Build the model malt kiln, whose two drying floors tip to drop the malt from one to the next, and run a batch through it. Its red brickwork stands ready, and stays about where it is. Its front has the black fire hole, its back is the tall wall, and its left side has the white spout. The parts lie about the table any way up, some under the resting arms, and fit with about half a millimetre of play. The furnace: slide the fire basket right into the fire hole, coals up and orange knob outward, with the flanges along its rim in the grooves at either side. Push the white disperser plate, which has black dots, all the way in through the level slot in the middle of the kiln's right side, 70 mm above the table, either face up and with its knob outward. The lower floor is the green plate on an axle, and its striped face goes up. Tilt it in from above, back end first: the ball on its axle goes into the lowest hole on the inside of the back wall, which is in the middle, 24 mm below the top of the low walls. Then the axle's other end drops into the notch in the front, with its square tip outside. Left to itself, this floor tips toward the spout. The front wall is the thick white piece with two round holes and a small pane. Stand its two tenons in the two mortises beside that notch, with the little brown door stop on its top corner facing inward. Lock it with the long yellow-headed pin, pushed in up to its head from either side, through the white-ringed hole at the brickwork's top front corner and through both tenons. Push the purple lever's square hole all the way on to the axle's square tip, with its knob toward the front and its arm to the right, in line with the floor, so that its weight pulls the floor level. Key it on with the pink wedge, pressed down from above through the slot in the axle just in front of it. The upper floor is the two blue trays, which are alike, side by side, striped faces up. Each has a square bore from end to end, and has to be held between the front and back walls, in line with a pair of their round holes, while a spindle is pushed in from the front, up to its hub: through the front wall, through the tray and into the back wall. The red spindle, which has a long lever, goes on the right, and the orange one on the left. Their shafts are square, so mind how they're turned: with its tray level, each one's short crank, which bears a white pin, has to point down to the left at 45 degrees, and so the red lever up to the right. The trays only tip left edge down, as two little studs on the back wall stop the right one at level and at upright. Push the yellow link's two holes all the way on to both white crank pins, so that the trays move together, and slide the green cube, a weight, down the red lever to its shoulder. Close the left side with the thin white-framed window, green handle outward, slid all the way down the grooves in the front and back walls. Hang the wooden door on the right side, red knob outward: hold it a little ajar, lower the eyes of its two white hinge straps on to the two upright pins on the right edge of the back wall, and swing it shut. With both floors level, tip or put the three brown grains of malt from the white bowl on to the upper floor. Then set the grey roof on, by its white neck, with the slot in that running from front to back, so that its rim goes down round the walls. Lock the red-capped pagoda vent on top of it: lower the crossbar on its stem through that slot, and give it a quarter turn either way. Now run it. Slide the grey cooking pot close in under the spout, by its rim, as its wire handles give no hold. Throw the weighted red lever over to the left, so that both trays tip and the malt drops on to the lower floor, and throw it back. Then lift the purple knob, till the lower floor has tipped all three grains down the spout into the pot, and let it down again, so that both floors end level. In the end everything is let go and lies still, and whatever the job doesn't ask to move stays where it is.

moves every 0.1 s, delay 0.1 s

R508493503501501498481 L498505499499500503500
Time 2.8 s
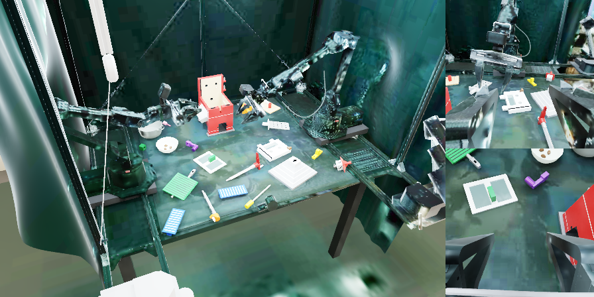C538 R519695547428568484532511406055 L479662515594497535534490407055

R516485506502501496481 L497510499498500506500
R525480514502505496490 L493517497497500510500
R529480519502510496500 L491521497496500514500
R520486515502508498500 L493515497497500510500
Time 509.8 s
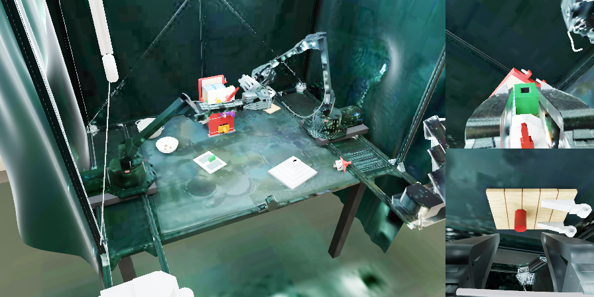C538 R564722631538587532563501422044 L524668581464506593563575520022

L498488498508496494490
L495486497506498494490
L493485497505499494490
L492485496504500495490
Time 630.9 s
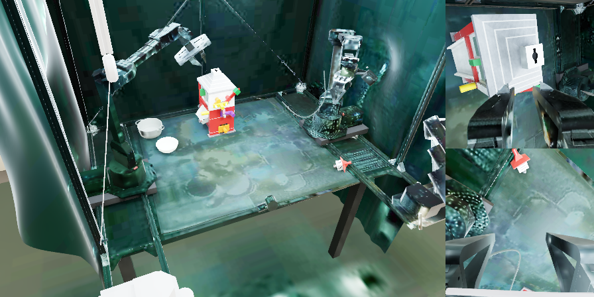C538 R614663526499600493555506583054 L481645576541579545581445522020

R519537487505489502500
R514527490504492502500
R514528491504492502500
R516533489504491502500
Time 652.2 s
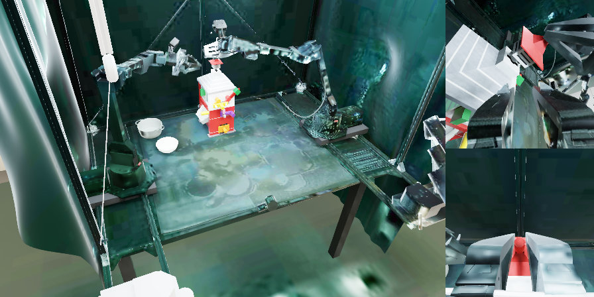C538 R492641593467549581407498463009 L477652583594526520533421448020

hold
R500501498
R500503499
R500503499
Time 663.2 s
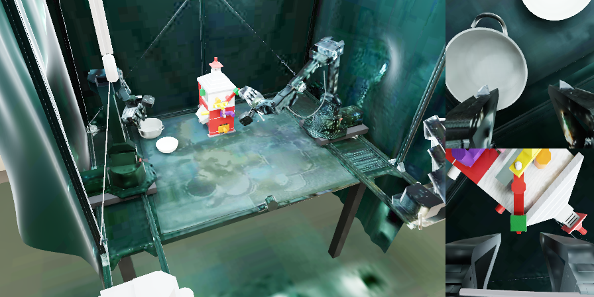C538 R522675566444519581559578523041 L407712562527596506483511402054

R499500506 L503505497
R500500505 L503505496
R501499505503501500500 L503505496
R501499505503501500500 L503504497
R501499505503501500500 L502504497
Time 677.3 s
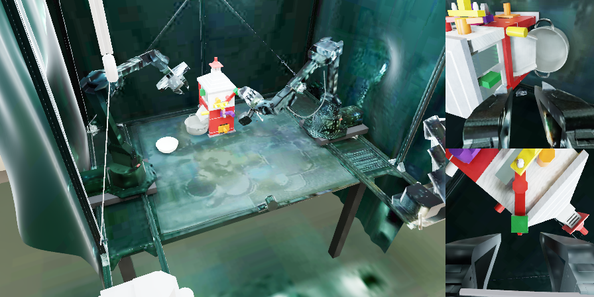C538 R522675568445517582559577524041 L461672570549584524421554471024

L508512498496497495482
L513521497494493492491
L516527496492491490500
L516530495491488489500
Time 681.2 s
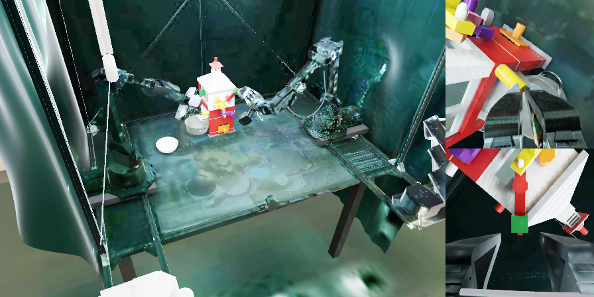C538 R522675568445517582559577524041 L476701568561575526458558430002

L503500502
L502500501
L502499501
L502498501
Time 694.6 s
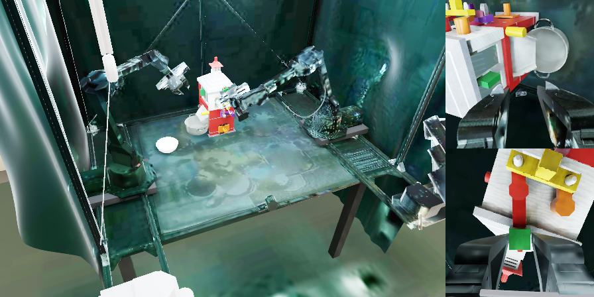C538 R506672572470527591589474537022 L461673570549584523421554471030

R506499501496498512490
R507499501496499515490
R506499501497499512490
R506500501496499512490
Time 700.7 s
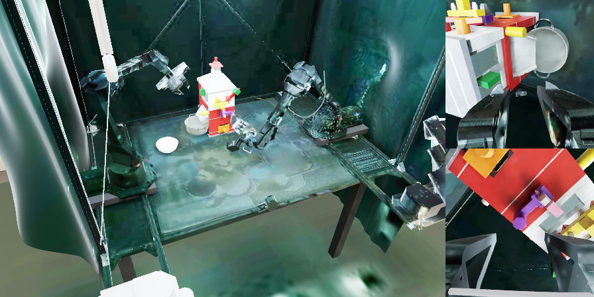C538 R517704565460500592562573527052 L461673570549584523421554471030

R498502501
R499502500
hold
hold
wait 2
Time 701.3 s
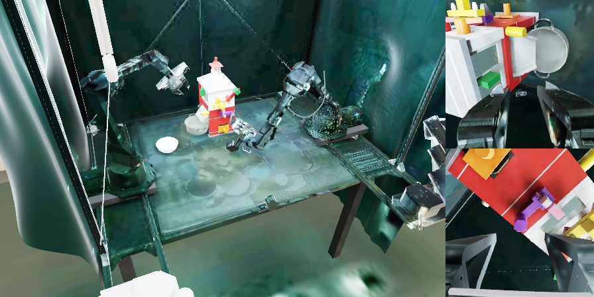C538 R517704565460500592562573527052 L461673570549584523421554471030

hold
hold
hold
hold
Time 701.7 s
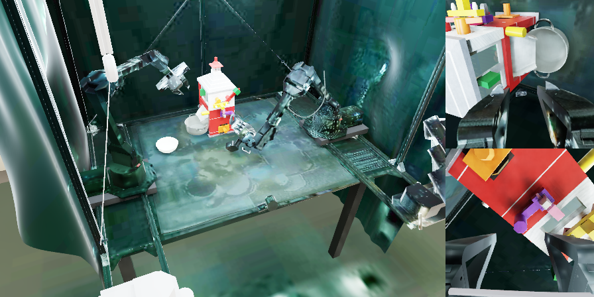C538 R517704565460500592562574527052 L461673570549584523421554471030

hold
R499499503500501500481
R497500506500501500481
R497500507501500500490
R497500506
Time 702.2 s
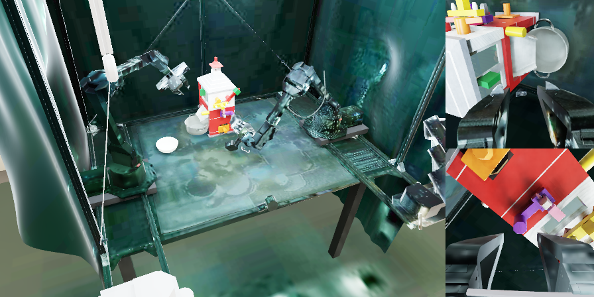C538 R516704566461500592562574526034 L461673570549584523421554471030

R497501506
R498501506
R498501507
R498502508
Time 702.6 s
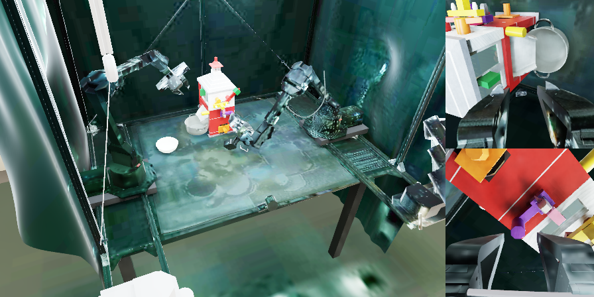C538 R514704568461499592562574527034 L461673570549584523421554471030

R498502507
R499502507
R499501508
R499501509
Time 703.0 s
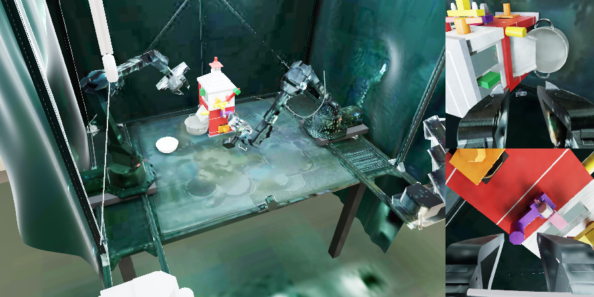C538 R513704570461499592562574527034 L461673570549584523421554471030

R499501509
R499501509
R499501509
R500500506
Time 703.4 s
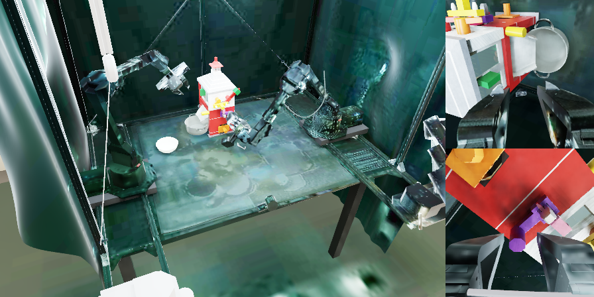C538 R512704573461499592562574527034 L461673570549584523421554471030

R502500504
R503500502
R503500501
R502500501
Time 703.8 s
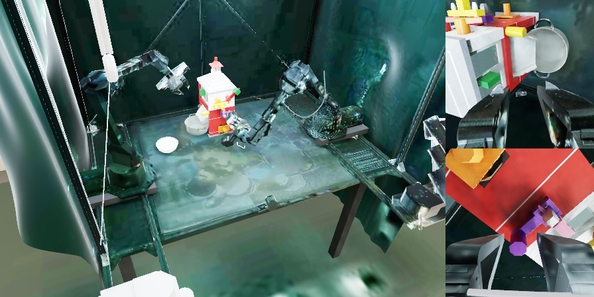C538 R512705574461499592562574527034 L461673570549584523421554471030

R502500501
hold
R501498499
hold
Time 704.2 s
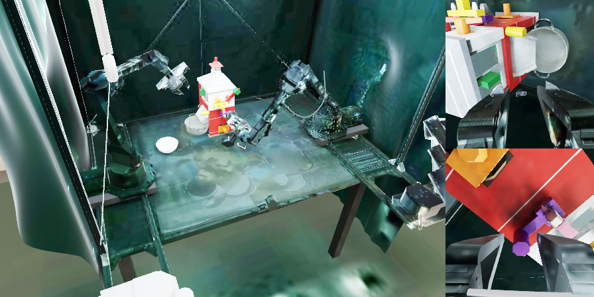C538 R512705574461499592563573527034 L461673570549584523421554471030

R500498500
hold
hold
hold
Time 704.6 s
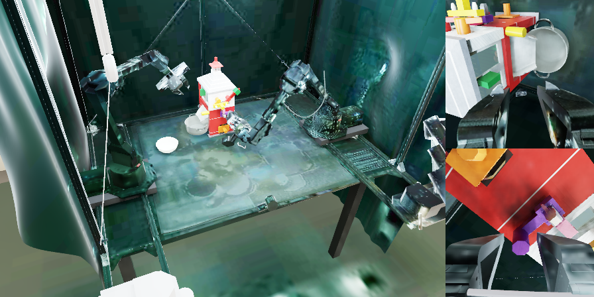C538 R512705574461499592562573527034 L461673570549584523421554471030

hold
R500500500500501500466
R500500500500501500466
R500500500500500501481
R500500500500500500484
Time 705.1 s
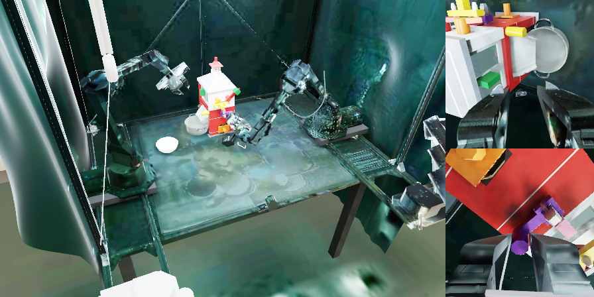C538 R512705574461499592562573527017 L461673570549584523421554471030

R500500500500500500484
R500500500500500500484
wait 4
R499497500503501493490
R499495501506501485490
R498493501507501481490
R498492501508501480490
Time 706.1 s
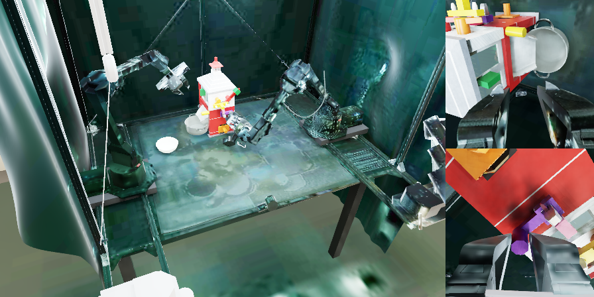C538 R512703574461499592572562531017 L461673570549584523421554471030

R498492500508501480490
R498493500508501479490
R497493500508501480490
R496493499507500480490
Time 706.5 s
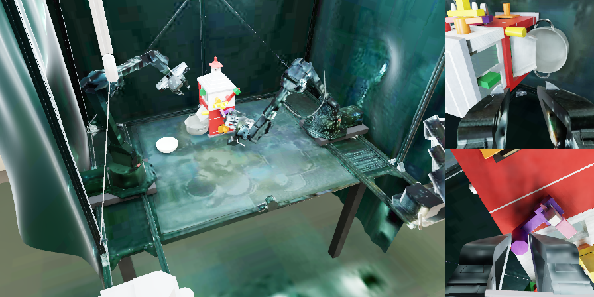C538 R512700574461499592585538536017 L461673570549584523421554471030

R496493499508500479490
R495493499508501479490
R496496500505501487490
R497499500502500495490
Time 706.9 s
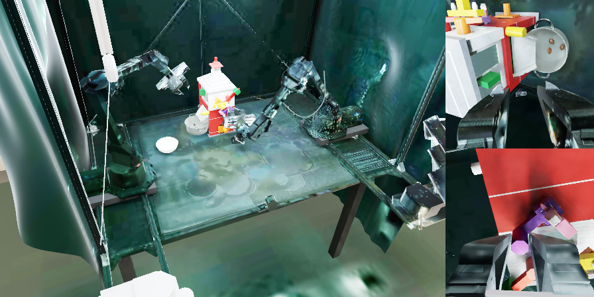C538 R511698574461499592591514539017 L461673570549584523421554471030

hold
hold
hold
hold
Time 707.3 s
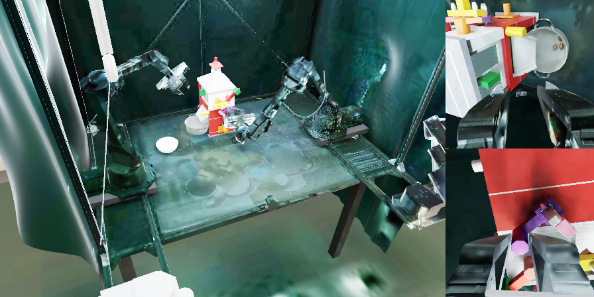C538 R511698574461499592591514539017 L461673570549584523421554471030

hold
hold
hold
hold
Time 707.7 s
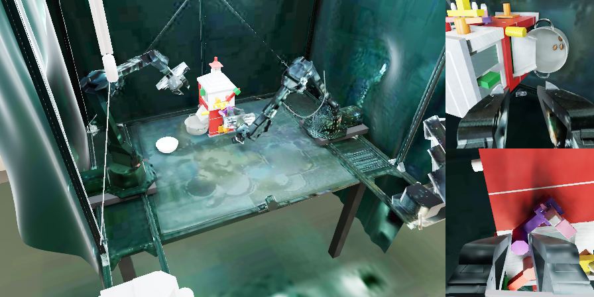C538 R511697574461500592591513538017 L461673570549584523421554471030

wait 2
R501502501497500507490
R503505501493500515490
R503506502492500519490
R503508502493500520490
R503510502493499520490
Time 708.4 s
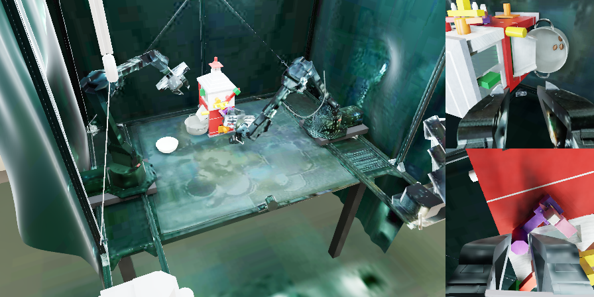C538 R511699574462501592587535535017 L461673570549584523421554471030

R504510501493499520490
R503509501493499519490
R503510501494499519490
R502510501494499519490
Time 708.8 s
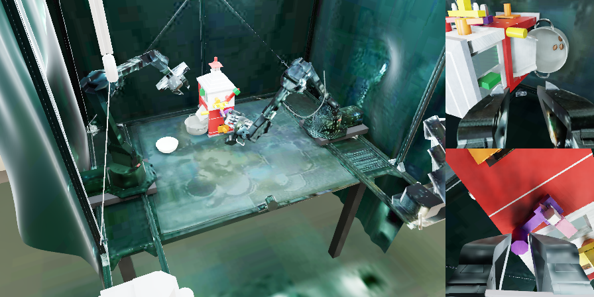C538 R512702574462501592575559530017 L461673570549584523421554471030

R502510500494499519490
R502508500496500512490
R502505501499500505490
R502503500
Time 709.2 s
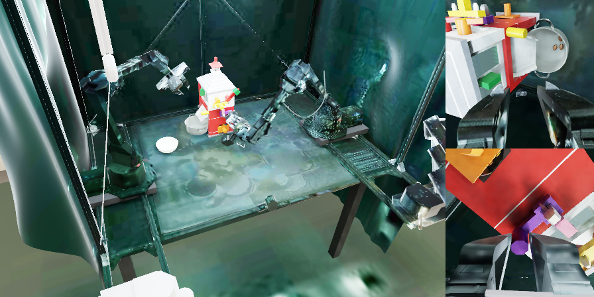C538 R512704574462500592564572527017 L461673570549584523421554471030

R502503501
R502503500
R502502500
R502502501
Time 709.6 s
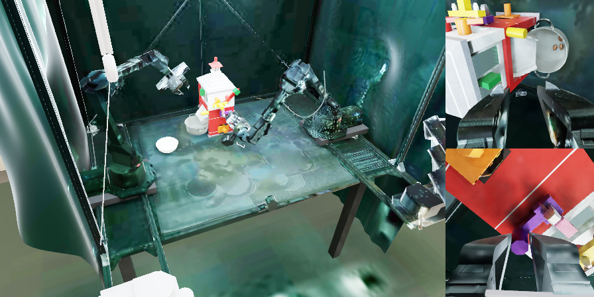C538 R512704574462500592563573526017 L461673570549584523421554471030

R502502500
hold
hold
hold
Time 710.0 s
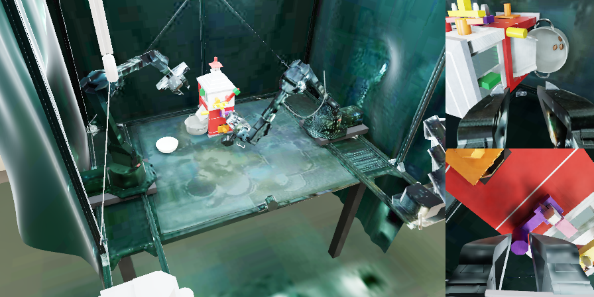C538 R512704574462499592563573527017 L461673570549584523421554471030

hold
R500501500500500500522
R499500500500500501522
R499500500500500500517
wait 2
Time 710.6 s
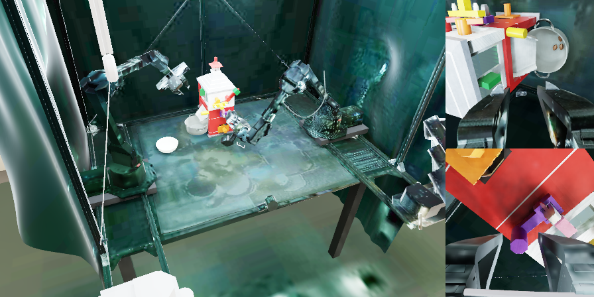C538 R512704575462499592563573527037 L461673570549584523421554471030

hold
R502501493
R506500485
R507502475498499499500
R505505466496497498500
R497510469490493495500
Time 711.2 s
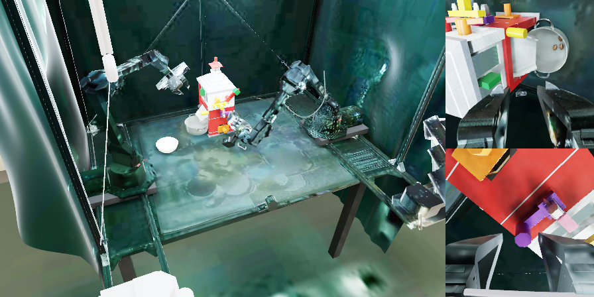C538 R514705570462501593564573526037 L461673570549584523421554471030

R490515478486490492500
R485517484482489491500
R485514487482489491500
R486514488482489490500
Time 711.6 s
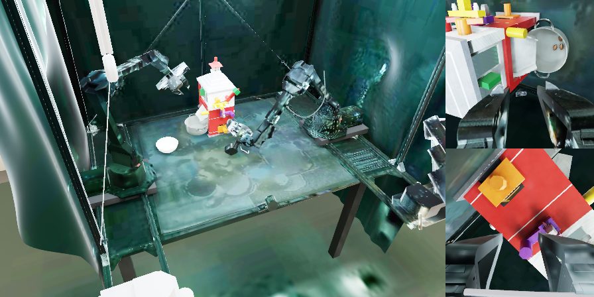C538 R510713563453521585569569521037 L461673570549584523421554471030

R486515489482490490500
R486514492482491491500
R486512493484491492500
R490508495488493494500
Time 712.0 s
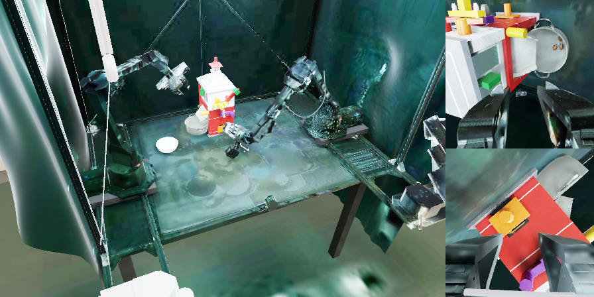C538 R506720560448543573576563517037 L461673570549584523421554471030

R492504500492496497500
R495502503495498499500
R495500504497499500500
R495500504
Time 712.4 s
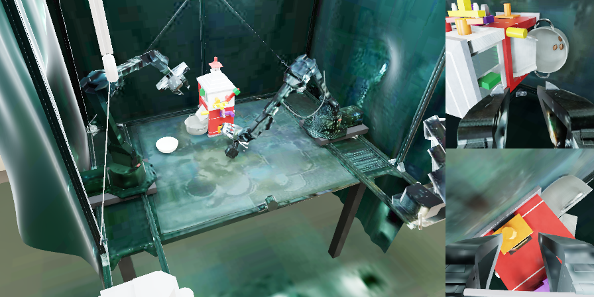C538 R504723562447550569577561515037 L461673570549584523421554471030

R495500503498498500500
R496501503
R496502505
R497501503
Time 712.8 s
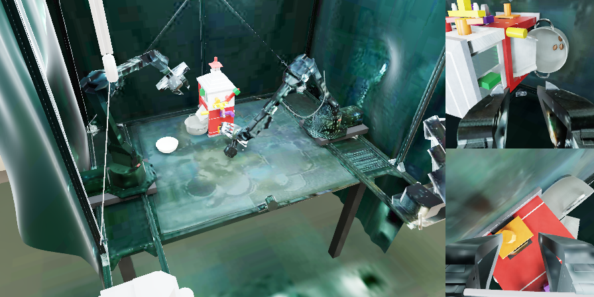C538 R503724563446550568577561515037 L461673570549584523421554471030

hold
hold
hold
hold
R500500501499499500500
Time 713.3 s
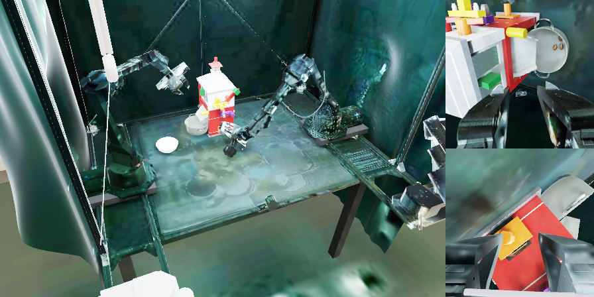C538 R502724564446551567577562515037 L461673570549584523421554471030

R499500503
R498499503
R498497504
R498497503
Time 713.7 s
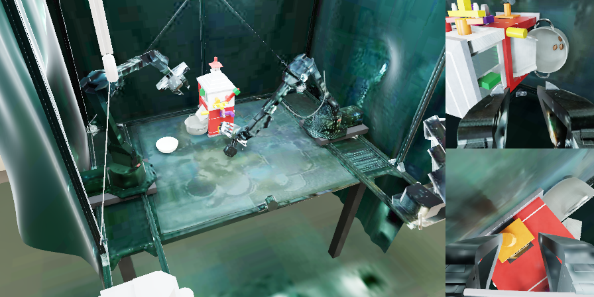C538 R502725565446551567577561516037 L461673570549584523421554471030

R498497502
R498497502
R498497502
R498497502
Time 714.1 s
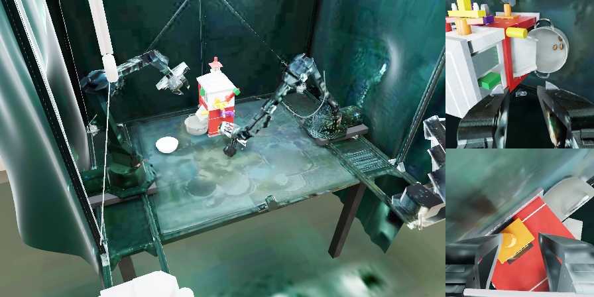C538 R502725565445551566577561516037 L461673570549584523421554471030

R498496503
R498496503
R499496503
R499496503
R499496503
R498497503
R499497503
R499497503
R500500500
R500500500
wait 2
R502498495
R505496488
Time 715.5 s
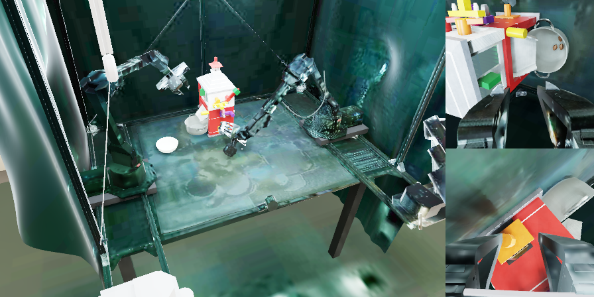C538 R502725565446551566577562516037 L461673570549584523421554471030

R512490478
R518486468
R522484463499497500500
R524486464500496499500
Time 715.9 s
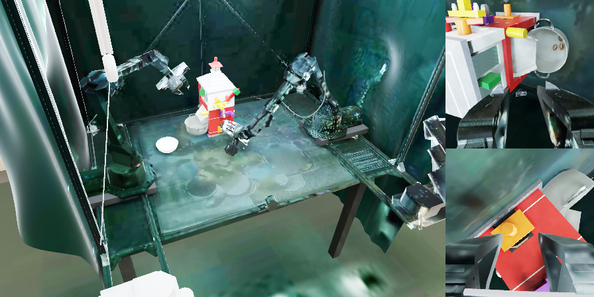C538 R507720561447551568577562513037 L461673570549584523421554471030

R522489471500496499500
R519491477500497499500
R514495481500497499500
R512496482
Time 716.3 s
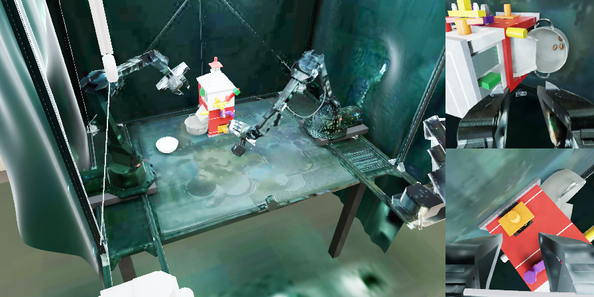C538 R512716555446551567577563514037 L461673570549584523421554471030

R511497483500497498500
R511497483500497498500
R510498483500497499500
R510498484501497499500
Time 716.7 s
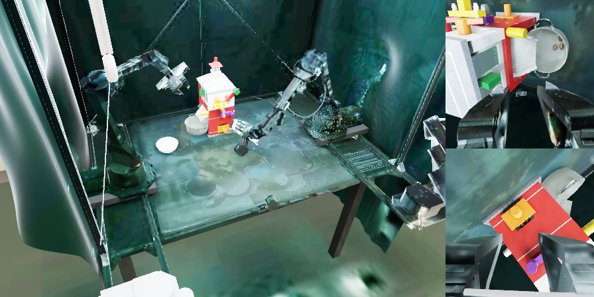C538 R515714554447551567577562513037 L461673570549584523421554471030

R510498484501497499500
R509498483500497499500
R507500485500497499500
R505501487500497499500
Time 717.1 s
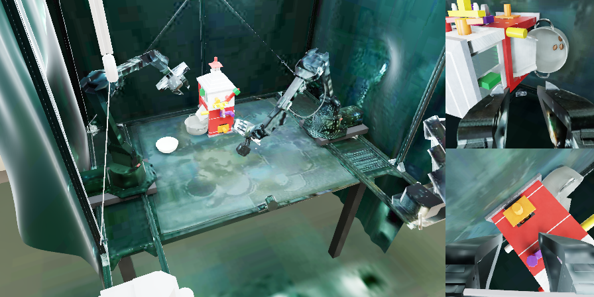C538 R516713552447551568577562513037 L461673570549584523421554471030

R504502489500497499500
R504502489500497499500
R504502489500497499500
R504502488500497499500
R503502491500497499500
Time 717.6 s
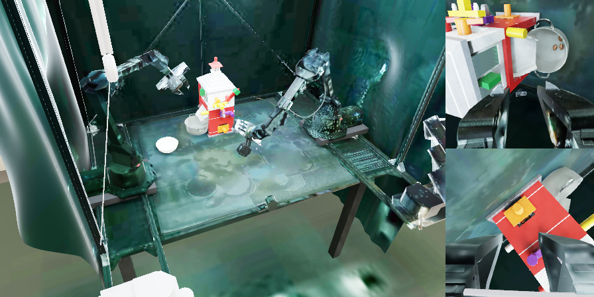C538 R517713550446551567577562514037 L461673570549584523421554471030

R502501495
hold
hold
hold
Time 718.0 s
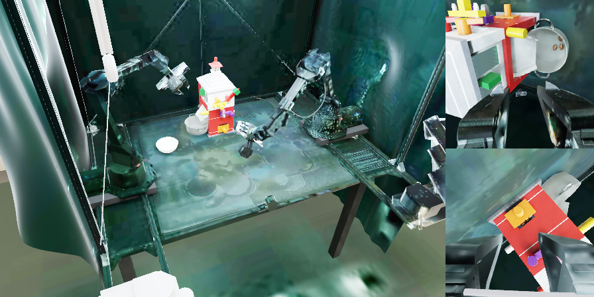C538 R518714549446552566577562515037 L461673570549584523421554471030

hold
hold
hold
hold
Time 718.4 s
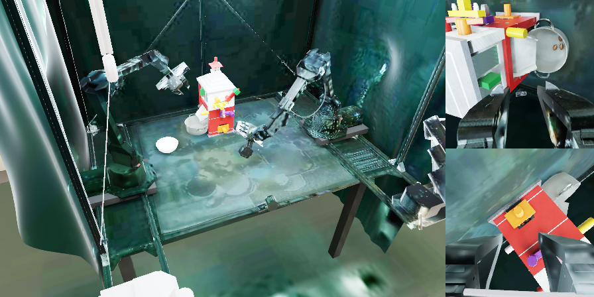C538 R518714549446552566577562515037 L461673570549584523421554471030

hold
hold
hold
hold
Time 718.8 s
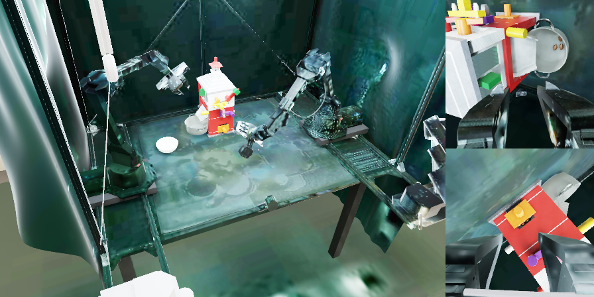C538 R518714549446552566577562515037 L461673570549584523421554471030

hold
hold
hold
hold
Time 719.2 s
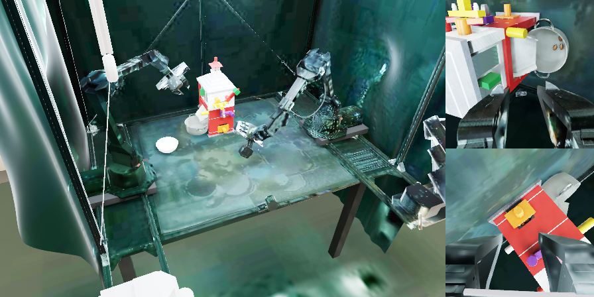C538 R518714549446552566577562515037 L461673570549584523421554471030

done
